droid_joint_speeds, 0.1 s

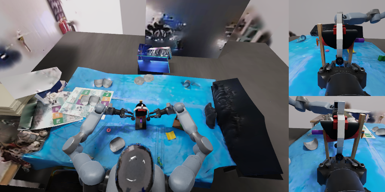R joints -1 52 -29 63 35 -5 -74, 563 -59 158, -4 86 -51, 100 5 0, 28. L joints 12 -46 17 -68 -39 4 72, 552 94 168, 7 -93 -36, -100 -8 0, 28. Camera -56 -20 1242, 62 1 -79, 6 -100 3

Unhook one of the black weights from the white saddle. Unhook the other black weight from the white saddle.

[0.01, -0.04, 0.01, -0.01, 0.01, 0.01, -0.06, 0.83, -0.02, 0.05, -0.01, -0.02, -0.03, 0.01, 0.04, 0.83]
